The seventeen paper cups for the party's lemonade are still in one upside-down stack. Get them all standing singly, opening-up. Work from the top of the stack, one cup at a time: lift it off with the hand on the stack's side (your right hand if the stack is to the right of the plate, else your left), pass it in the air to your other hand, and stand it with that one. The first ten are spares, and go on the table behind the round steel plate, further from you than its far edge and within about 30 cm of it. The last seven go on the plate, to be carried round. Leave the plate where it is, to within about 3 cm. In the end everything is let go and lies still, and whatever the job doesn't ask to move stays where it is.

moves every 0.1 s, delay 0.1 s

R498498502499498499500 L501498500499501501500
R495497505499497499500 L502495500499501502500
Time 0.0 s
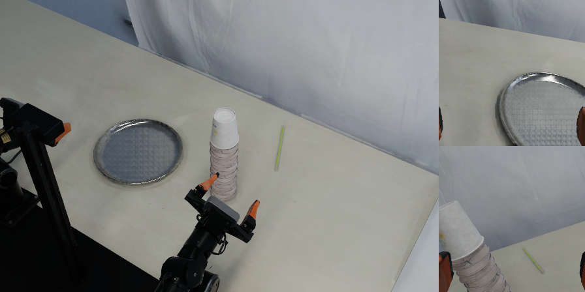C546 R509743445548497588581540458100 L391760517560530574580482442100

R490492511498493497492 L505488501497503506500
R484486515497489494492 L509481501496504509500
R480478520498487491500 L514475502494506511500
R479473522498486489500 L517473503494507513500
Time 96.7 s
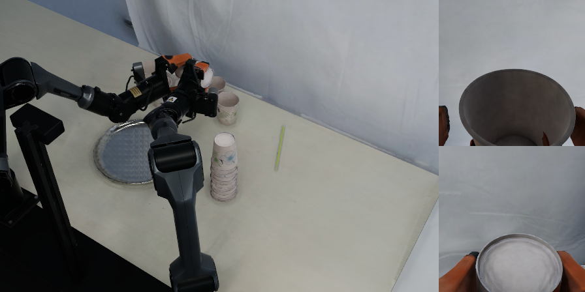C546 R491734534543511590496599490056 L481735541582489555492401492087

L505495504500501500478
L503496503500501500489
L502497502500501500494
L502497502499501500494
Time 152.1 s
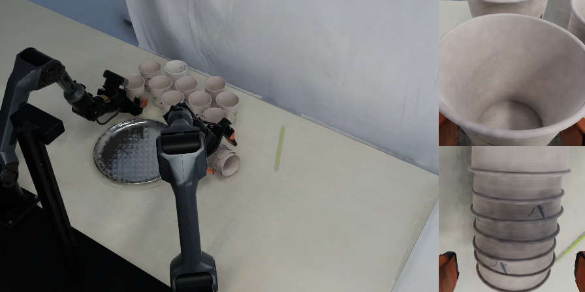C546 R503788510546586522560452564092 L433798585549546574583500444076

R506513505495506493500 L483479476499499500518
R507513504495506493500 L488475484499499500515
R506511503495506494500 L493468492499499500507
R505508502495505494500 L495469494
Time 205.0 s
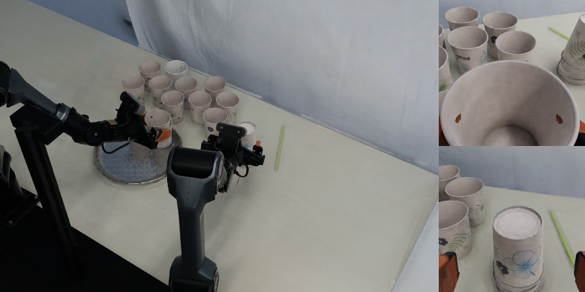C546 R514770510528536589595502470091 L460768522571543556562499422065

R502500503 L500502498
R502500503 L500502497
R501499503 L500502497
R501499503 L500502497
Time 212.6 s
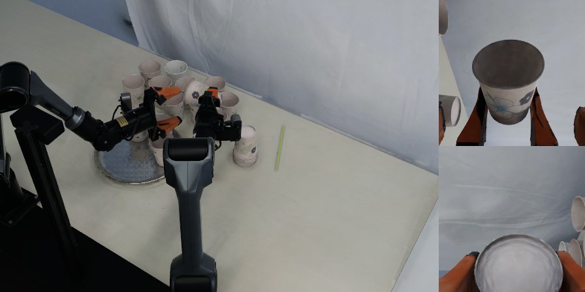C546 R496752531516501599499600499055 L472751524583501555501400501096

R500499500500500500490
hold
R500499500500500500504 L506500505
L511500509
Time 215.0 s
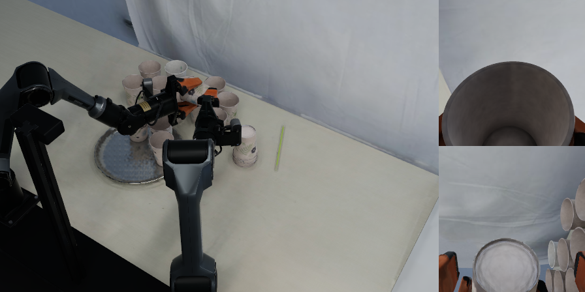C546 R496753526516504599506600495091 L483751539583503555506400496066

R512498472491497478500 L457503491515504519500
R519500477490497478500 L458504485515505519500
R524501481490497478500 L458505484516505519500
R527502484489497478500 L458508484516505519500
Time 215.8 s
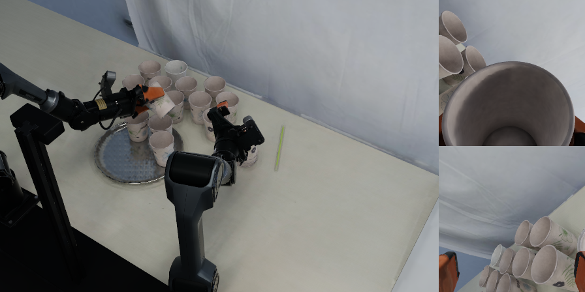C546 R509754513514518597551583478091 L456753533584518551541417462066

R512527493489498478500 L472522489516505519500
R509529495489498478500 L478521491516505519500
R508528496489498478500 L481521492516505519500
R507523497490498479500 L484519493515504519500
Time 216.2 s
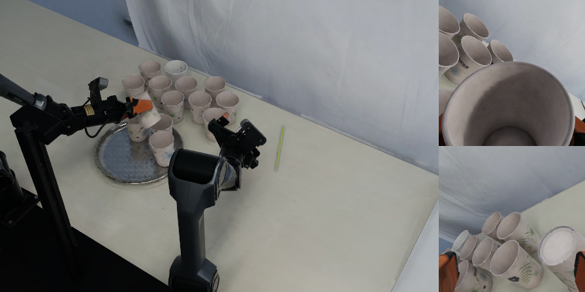C546 R512762511514525596571565472091 L449758530583526550553435446066

R506520498490498479500 L485518494515504519500
R505518498489498479500 L487517495515504519500
R504516498489499480500 L489516495514504518500
R502512499492499486500 L492512494509503513500
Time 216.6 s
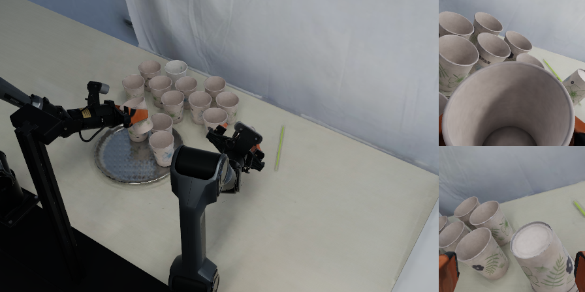C546 R514767510518531593585542469091 L445763530579533552561458433066

R502510500493499486500 L492511494509502513500
R502509501492499484500 L492511494511503515500
R503507501493500487500 L493510495508502512500
R503506501493499486500 L494510496509503513500
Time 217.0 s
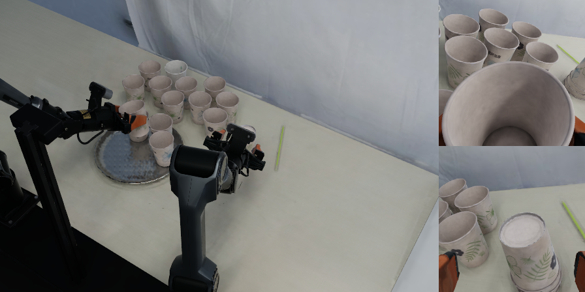C546 R514771510522536591592524468091 L443765529575538554564476427066

R503505502492499484500 L495509496510503514500
R502504502493499484500 L496509496511503514500
R503504502494499487500 L498508497509503512500
R502502502497500492500 L499505497505502507500
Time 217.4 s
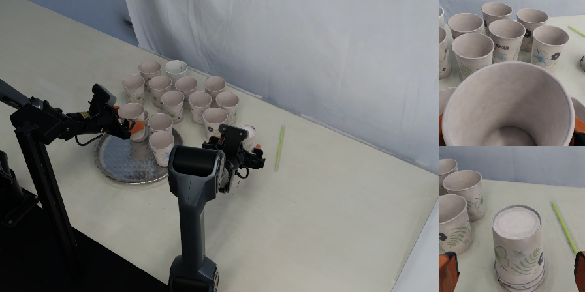C546 R514773509527539588595505469091 L442767528572542556563495423066

R501500503498500496500 L500504497502501504500
R501499503 L500504497
R502498503 L500504497
R501498503 L500504497
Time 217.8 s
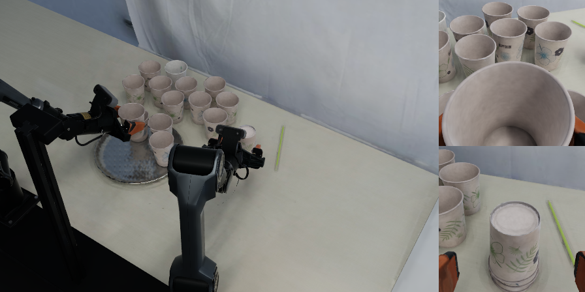C546 R514774509528540587595499470091 L442767529570543557563500422066

R501498503 L500503497
R501499502 L500503497
L500502498
hold
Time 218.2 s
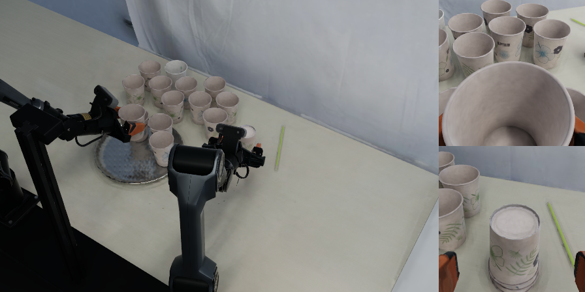C546 R514773510528540587595499469091 L442768528570543556563500422066

hold
hold
R502501506 L500508500
R503503512 L501515501500500499500
R506506522501500500500 L502527503
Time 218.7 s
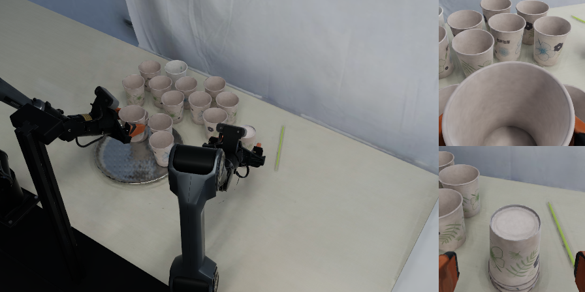C546 R515774511528540587595499469091 L442770528570544556563500422066

R508508529502500500500 L502535503502500497500
R507507526 L502531503502500497500
R508507526 L501529502502500496500
R509507527 L501529502502500496500
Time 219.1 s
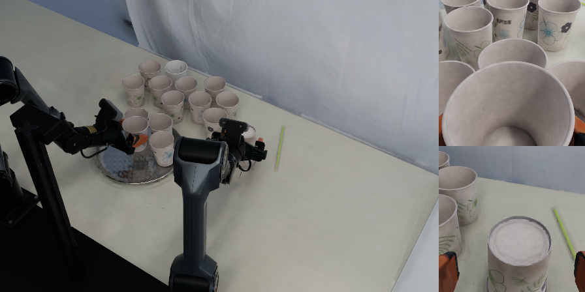C546 R516777519528540587595499469091 L443780529569544557563501422066

R509505522502500500490 L500525501501500497500
R508505516501500500490 L499518499
R505502508501500500485 L499508499
R504501503501500500489 L499502498
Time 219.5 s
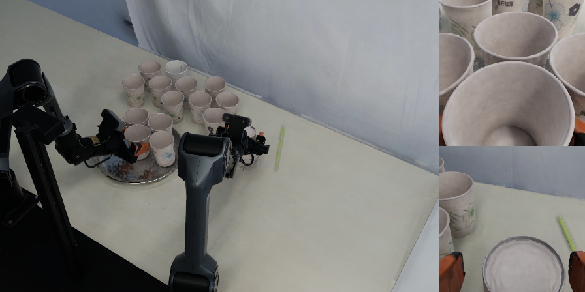C546 R519780527528539588595499469080 L444789530570542558564501423066

R503499501501500500472 L499500498500501498514
R503498500501500500476 L498500498500501499508
R502497500501500500489 L498500498
R502497500501500500494 L498500498
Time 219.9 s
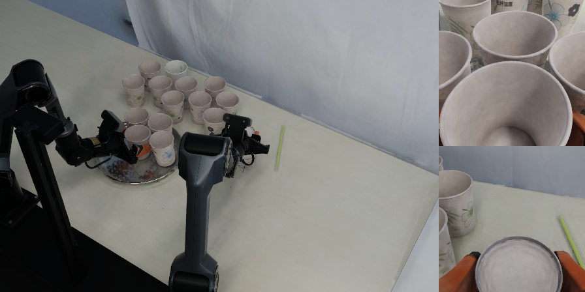C546 R519780527528539588595499470055 L444790530570541558563501423076

R502497500501500500494 L498500499
R502498500501500500494
R501498500501500500504
R500489500 L495498496
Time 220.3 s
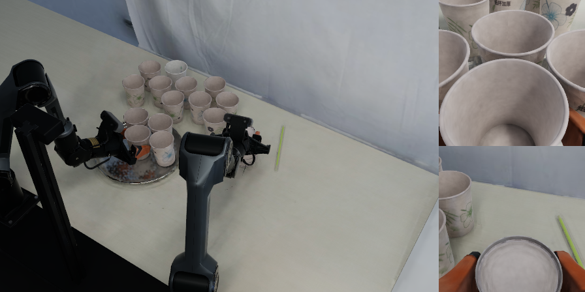C546 R519780527528539588595500470055 L444790529571541557563500422074

R500481500 L490495492
R500469500 L484490488500500500508
R500460500 L482484485500499499508
R500458499 L481483486
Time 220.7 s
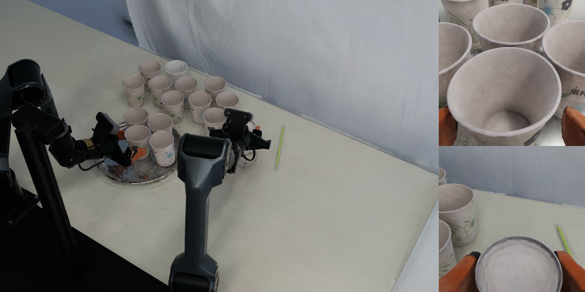C546 R519774527528538588595500470055 L440789526571542556562500421079

R500455498 L485479490500499499515
R500452498 L489476494500499500515
R498461498499500502500 L495471497498499499507
R495472498500500505500 L499469498496499498500
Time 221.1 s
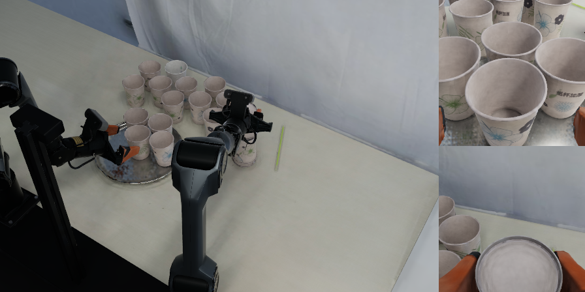C546 R519758528528537589595500470055 L436781523572539557562498422096

R490488499503501511500 L502468499491498494500
R485498500505502517500 L506466501488497489500
R481501501507502520500 L507464502485496486500
R478502501508502521500 L508463502484496484500
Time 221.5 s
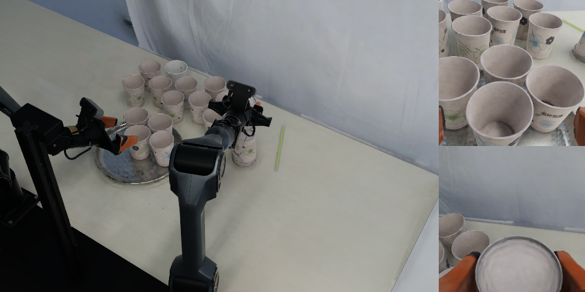C546 R518753528526537589593514467055 L436771522574539555563487424096

R477502501509501521500 L511463501483497483500
R477501501510501522500 L513464501484497483500
R477502502510501522500 L518466502484497483500
R477502502509501522500 L522469502484497483500
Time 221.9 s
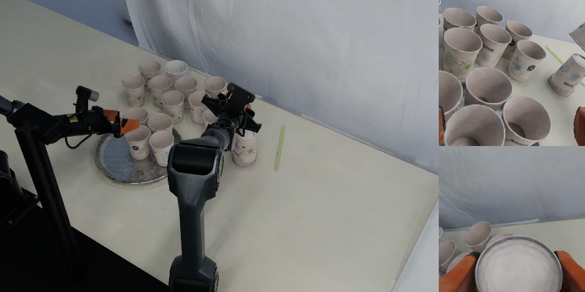C546 R512753529521533592587536467055 L438761522578535552562464430096

R478504501509502522500 L528477503484497482500
R478506501508502522500 L532485503484497482500
R478507501508502522500 L533491503484497483500
R479507501508502522500 L533491503484497482500
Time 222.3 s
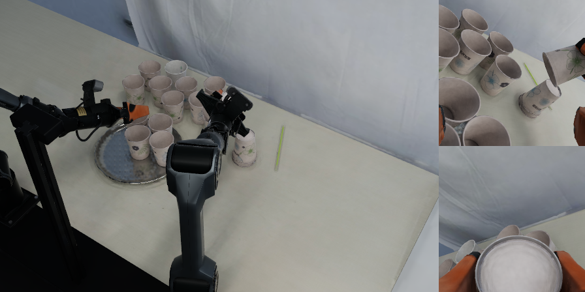C546 R506752530516527595575559470055 L445755523582530550557441442096

R480507501508502522500 L531491502484497482500
R480507501508502522500 L528491501485497481500
R481507501508502522500 L524491501485497481500
R482506500508502522500 L522491501485497481500
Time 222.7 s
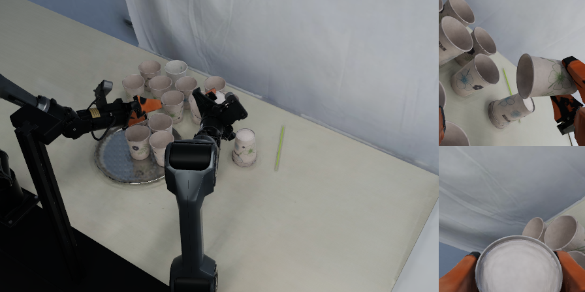C546 R499753531513520597555580477055 L455755524584523549545420461096

R484506500508503522500 L519491501485497482500
R485506499508503522500 L517491501486498482500
R490506499506502515500 L513492500491499487500
R492506498505502515500 L512492500490498487500
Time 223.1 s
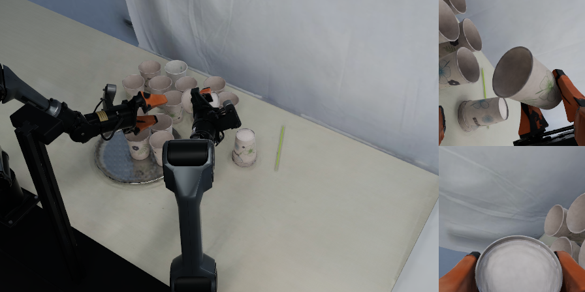C546 R494753532512512598533593484055 L460755525586516549530407478096

R491506499506502517500 L512492500489498485500
R493506498504501513500 L509492500491498488500
R493506498505502515500 L508492501490497487500
R492506498506502517500 L508492502489497486500
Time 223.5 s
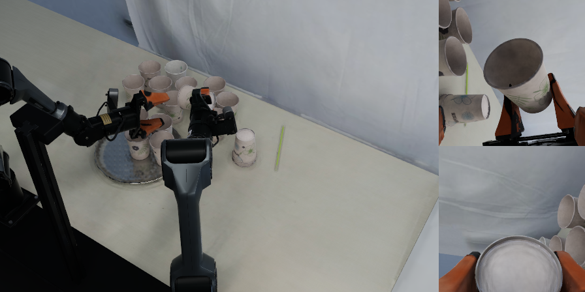C546 R492753532513507599517598490055 L463755524587511549518402489096

R493506498506502517500 L509492503489497486500
R493507498505501514500 L508493502490497487500
R495507498502501508500 L506493502494498492500
R497506498500500504500 L505493502498499495500
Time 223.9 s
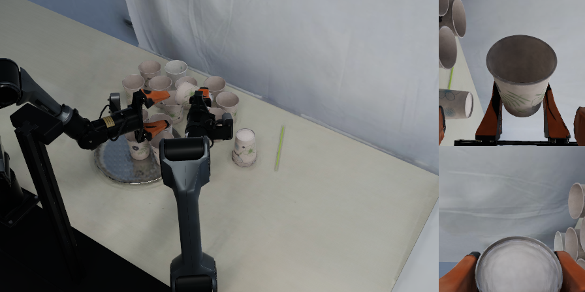C546 R490753532514502599500600498055 L465755525586506550506400502096

R498506497 L504493502
R498506497 L503494502
R498506497 L503494502
R498506498 L503494502
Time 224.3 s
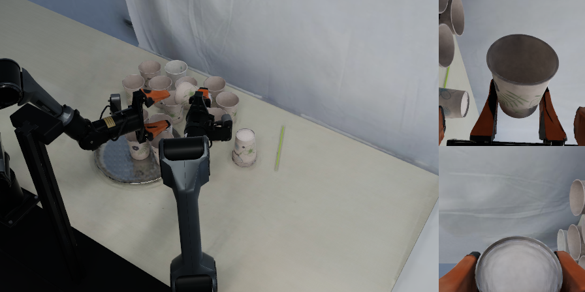C546 R490753532514502599498600498055 L465754525586505551503400503096

R498505498 L502495501
R499503499 L501497501
R500502499
hold
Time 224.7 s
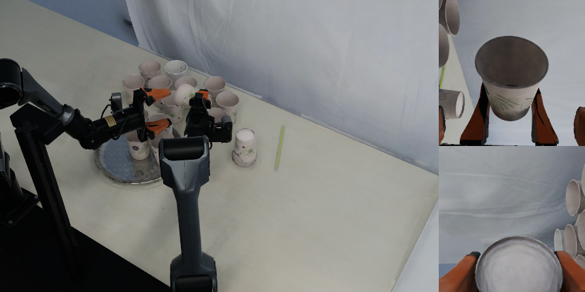C546 R490754532514503599498600497055 L466753525586503551502400503096

hold
hold
hold
L506500504
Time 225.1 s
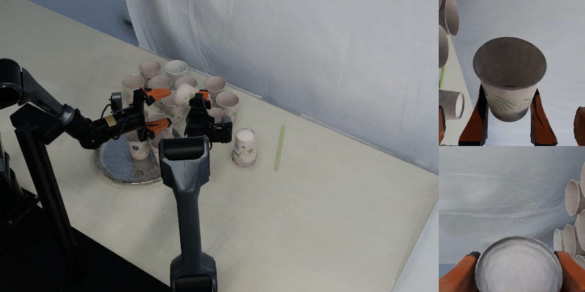C546 R490754532514503599498600497055 L466753525586503551502400502096

L511500509
L521501517
L528504523
L524505519499500502500
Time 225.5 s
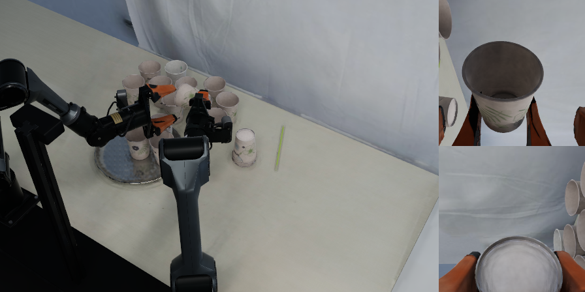C546 R490754532514503599498600497055 L470752529586501552501400502096

L523506516
L523505515
L520504512499501502486
L514504509499501502486
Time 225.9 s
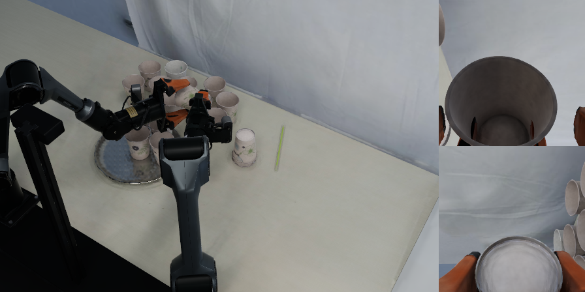C546 R490754532514503599498600497055 L479753534585502552501400502093

L507505504499501502471
L503505502500501501477
L501502501500501501489
L501500501500500500494
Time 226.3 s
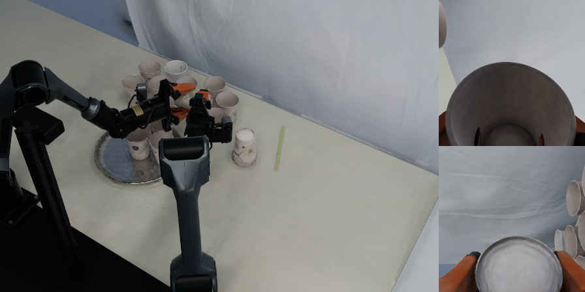C546 R490754532514502599498600498055 L481754536585504552502400503066

L501500501500500500494
L501499501500501500494
R499501500499500500537 L500500501500501500504
R499501499499500500537
R500501492499500498525 L494500503501500502500
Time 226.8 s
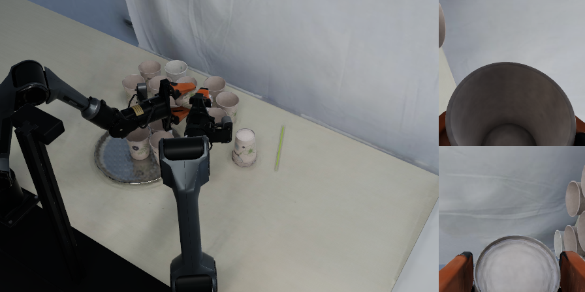C546 R490754532515503599498600498067 L481754536586503552502400503066

R502500484498500496506 L489501505503501504500
R505498476496499490500 L475502507507502509500
R507495472495498485500 L462503506511503513500
R506494478496498486500 L467504503509503512500
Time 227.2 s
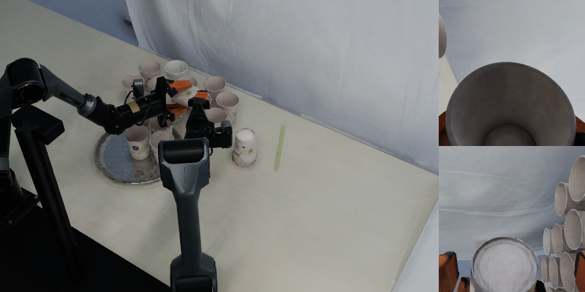C546 R490756527514506599502600493092 L479753538586504551505400500066

R511496482496498486500 L465504499509503512500
R515497483495498486500 L462504496510503513500
R517497483495498486500 L460505495510503513500
R519497486494498486500 L458505494510503514500
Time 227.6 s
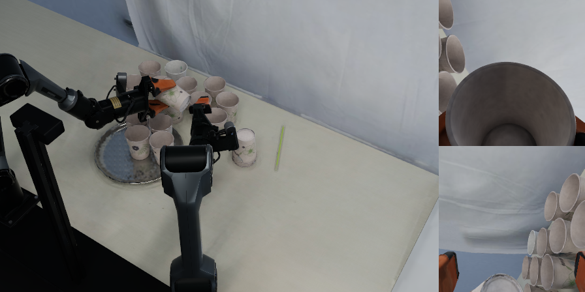C546 R494755519512511599520597487092 L465753539586510549519403487066

R522498489494498485500 L456505493510503514500
R523498492494498485500 L458505492510503513500
R525500491494498484500 L458508492511504514500
R527501490493498483500 L457510492512504516500
